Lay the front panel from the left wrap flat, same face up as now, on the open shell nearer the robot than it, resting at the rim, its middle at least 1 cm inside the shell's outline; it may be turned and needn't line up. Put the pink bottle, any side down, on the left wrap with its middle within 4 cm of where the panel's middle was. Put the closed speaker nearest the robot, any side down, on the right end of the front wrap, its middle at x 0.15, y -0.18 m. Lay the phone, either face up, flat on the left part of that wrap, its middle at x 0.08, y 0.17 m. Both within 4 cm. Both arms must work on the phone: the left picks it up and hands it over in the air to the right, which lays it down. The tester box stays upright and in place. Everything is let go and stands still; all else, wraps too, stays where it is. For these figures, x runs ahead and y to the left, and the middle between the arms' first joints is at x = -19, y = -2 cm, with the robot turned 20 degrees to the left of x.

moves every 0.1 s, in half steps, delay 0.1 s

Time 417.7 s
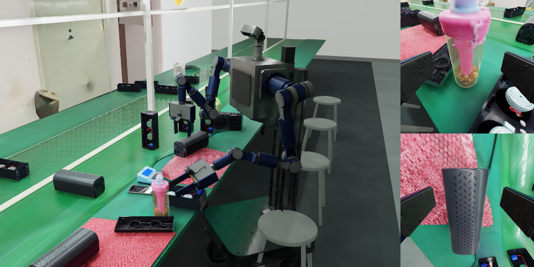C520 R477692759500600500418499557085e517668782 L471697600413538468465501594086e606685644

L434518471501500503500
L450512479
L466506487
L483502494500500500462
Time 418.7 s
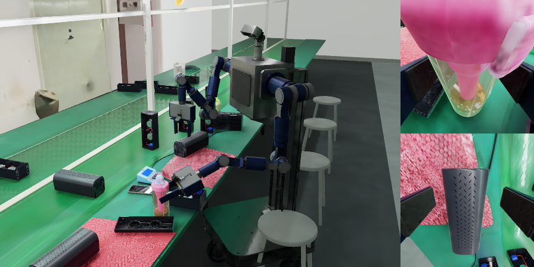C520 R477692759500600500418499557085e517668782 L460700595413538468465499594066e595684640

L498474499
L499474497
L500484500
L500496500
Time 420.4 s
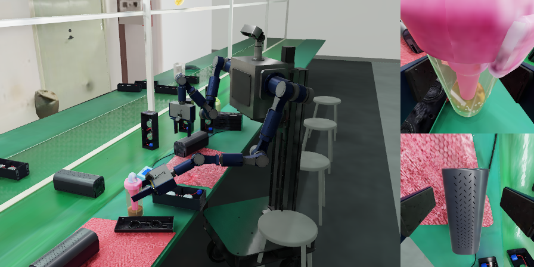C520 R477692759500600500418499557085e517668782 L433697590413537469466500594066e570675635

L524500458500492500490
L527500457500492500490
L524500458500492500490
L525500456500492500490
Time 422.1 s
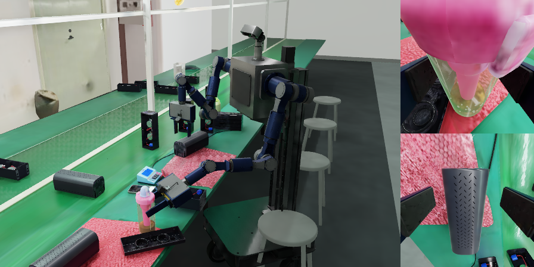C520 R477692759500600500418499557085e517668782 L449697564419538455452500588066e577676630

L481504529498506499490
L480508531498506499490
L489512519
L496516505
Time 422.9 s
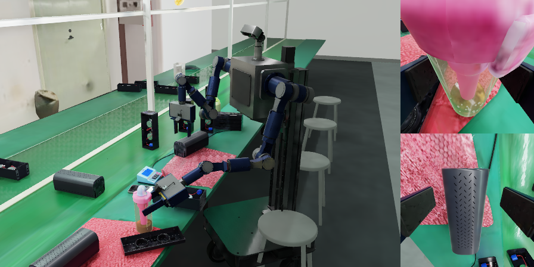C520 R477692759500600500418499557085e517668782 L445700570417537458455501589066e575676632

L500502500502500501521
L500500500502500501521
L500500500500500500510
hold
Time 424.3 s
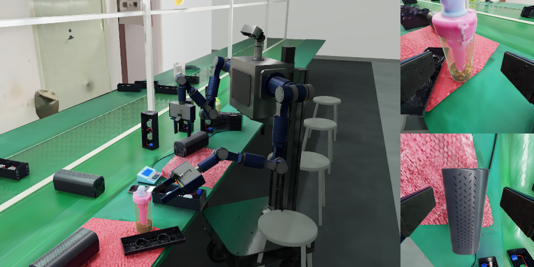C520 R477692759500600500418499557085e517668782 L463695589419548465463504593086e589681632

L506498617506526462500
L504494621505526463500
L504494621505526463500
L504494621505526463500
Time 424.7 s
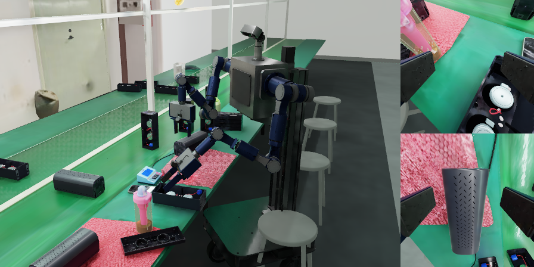C520 R477692759500600500418499557085e517668782 L464694615432571483484508598086e578676630

L500492621505526463500
L500494621504528461500
L481506604505528463500
L459518587505526463500
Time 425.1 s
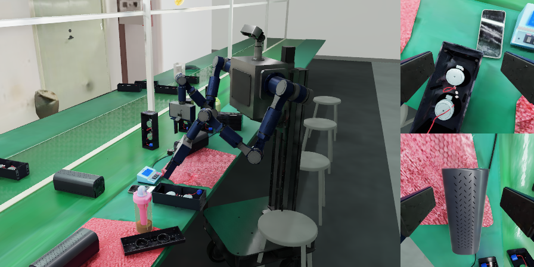C520 R477692759500600500418499557085e517668782 L463695641453588498507506600086e558665634

L441528561504522467500
L429536537503520474500
L444526520504514482500
L463512508502508490500
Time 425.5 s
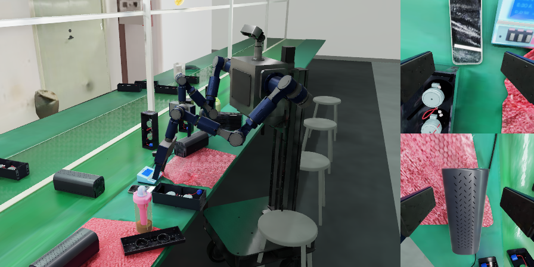C520 R477692759500600500418499557085e517668782 L451703650473596506522500597086e541650638

L482504504
L495496502
hold
hold
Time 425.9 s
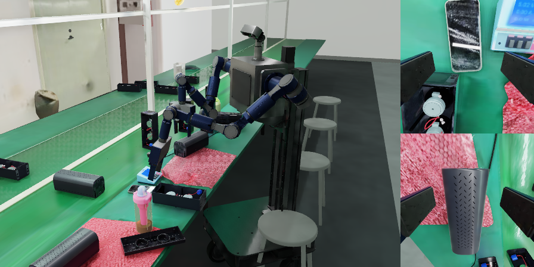C520 R477692759500600500418499557085e517668782 L449703650475597506524500597086e538645640

hold
L496516499501498503500
L491530497502494507500
L484554496502490511500
L480574497503488516500
L488570498503494510500
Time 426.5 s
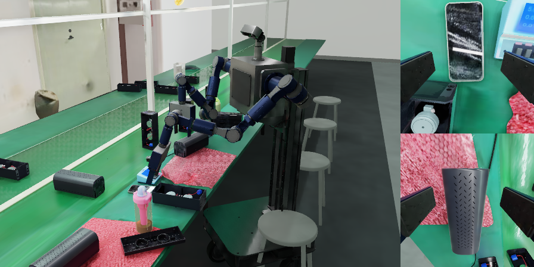C520 R477692759500600500418499557085e517668782 L445713650466594506518500598086e541650640

L497558497501498503500
L498536499
L500522500
L500510500500500500469
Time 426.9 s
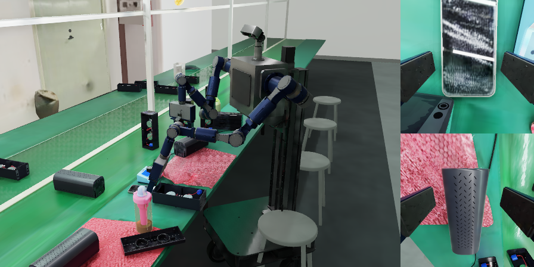C520 R477692759500600500418499557085e517668782 L444722649464593506517500599086e543653641

L500502500500500500469
L500500500500500500483
L500500500500500500482
L500500500500500500482
L501482498
L501464498
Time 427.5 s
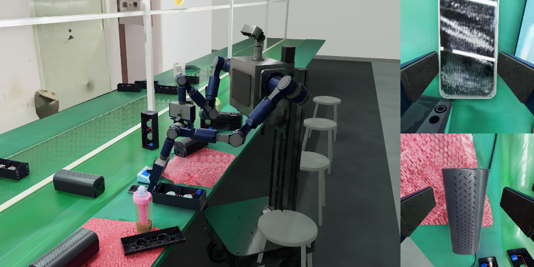C520 R477692759500600500418499557085e517668782 L445722650466594507517499599073e543653641

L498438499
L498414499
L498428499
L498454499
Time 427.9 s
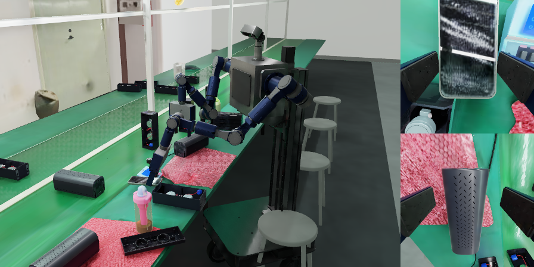C520 R477692759500600500418499557085e517668782 L445707650465593506517500599073e542651640

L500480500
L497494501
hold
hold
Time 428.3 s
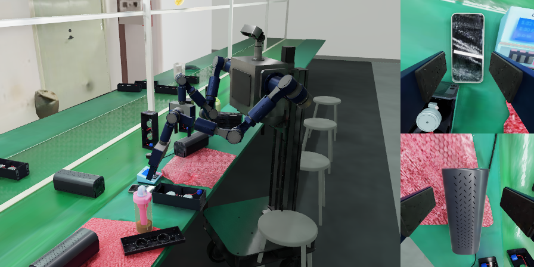C520 R477692759500600500418499557085e517668782 L445704650465593506517500599054e541650640

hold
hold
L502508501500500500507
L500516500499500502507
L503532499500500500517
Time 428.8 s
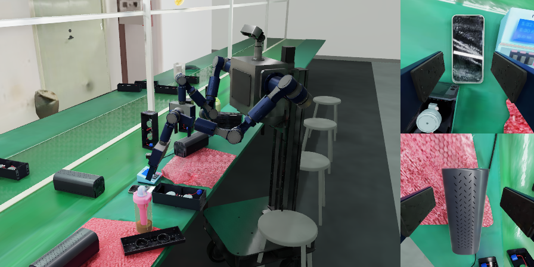C520 R477692759500600500418499557085e517668782 L444706650464593506517500599061e541650640

L504544500498500499515
L503550499498500499513
L502552501500500500510
L502546501
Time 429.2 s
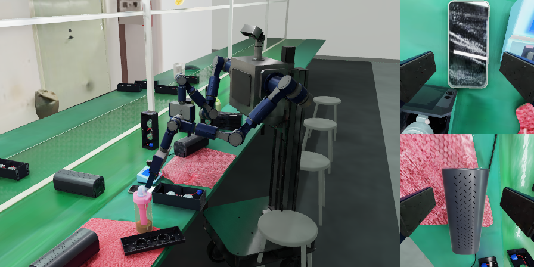C520 R477692759500600500418499557085e517668782 L444715650464593506516500599085e543653640

L502542501
L500530500
L500520500
L500508500500500500466
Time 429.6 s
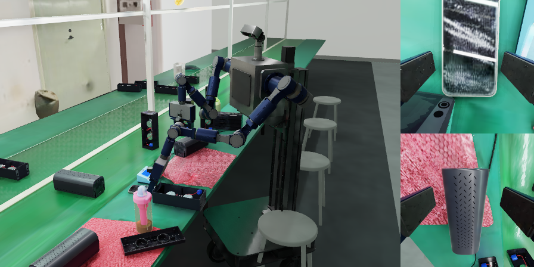C520 R477692759500600500418499557085e517668782 L445722649464593505516500599085e544654641

L502502501500500500466
L500500500500500500479
L500500500500500500479
L500500500500500500479
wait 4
L500492500
L500482500
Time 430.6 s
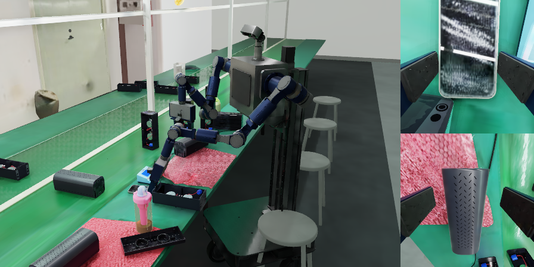C520 R477692759500600500418499557085e517668782 L445722649465593505516500599073e544654641

L500468500
L500456500
L498440499
L498432499
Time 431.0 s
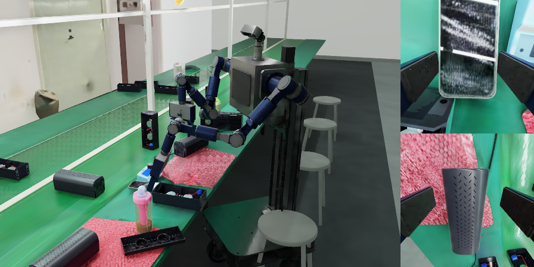C520 R477692759500600500418499557085e517668782 L446712650465594506517500599073e543653641

L497448501
L499466502
L500484500
L498494499
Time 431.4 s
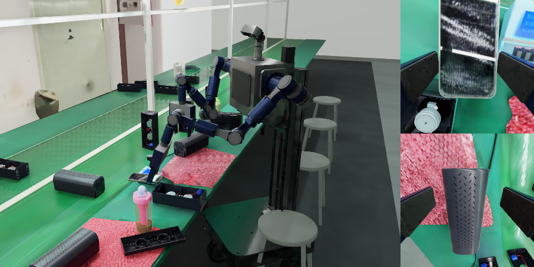C520 R477692759500600500418499557085e517668782 L445706649465593505516501599073e542651640

hold
hold
R510498485496496500500 L509488505500508500490
R519494466492492504500 L519478511500514500490
R536490437485484505500 L542460526500530500490
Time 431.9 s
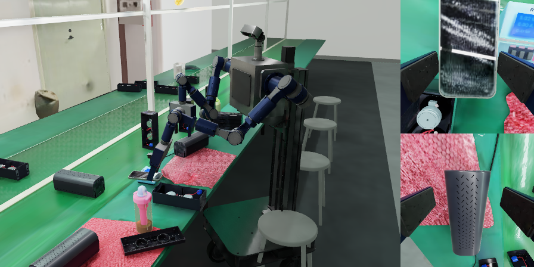C520 R479692756498600498416500555085e520668780 L447702651465593508522500598073e543652639

R551488414480478508500 L560446533500544500490
R560486401478476509500 L576456541500554500490
R566484390476472508500e574494474 L588466545500562500490
R567484388474472507500e570494479 L591486547501564498490
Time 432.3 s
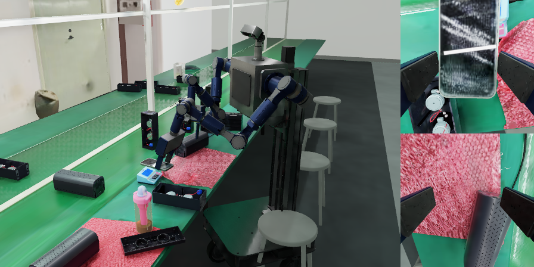C520 R493688732494597478406502535085e533668776 L465692661472593523564501577073e547656634

R569484389473472509500 L590500546500564500490
R564484398478474509500 L591512549500564500490
R557486408480478508500 L591520549501564498490
R531492450488488504500e509504505 L552514528501534498490e514512490
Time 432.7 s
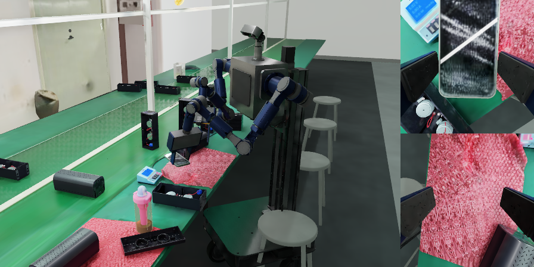C520 R505685711494592461402501518085e542667774 L484695671485593533592500540073e552660630

R518496475493492502500 L550512525500534500490
R507498486e491504507 L539508521500530500490e510508495
R511498481496496500500 L552512528501536498490
R508498484 L570514537500550500490
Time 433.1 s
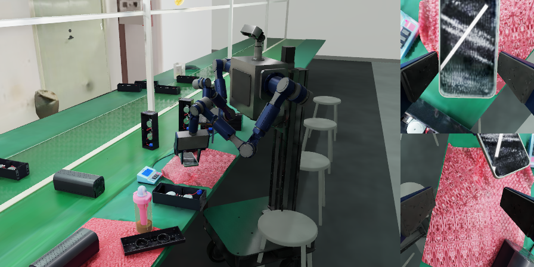C520 R507685708494591458401500515085e542668775 L492696675493593535598501518073e554662629

R504500495 L575518539500552500490
L552512528500536500490
L532508516500522500490
L514502507500510500490
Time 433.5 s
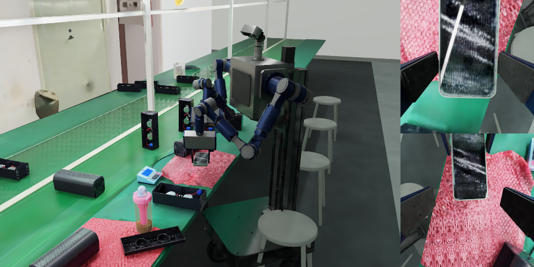C520 R508685707494590458401500514085e542668775 L504699682503593535599501488073e556664629

L504500501
hold
hold
Re488502504 Le500500500
R500510494
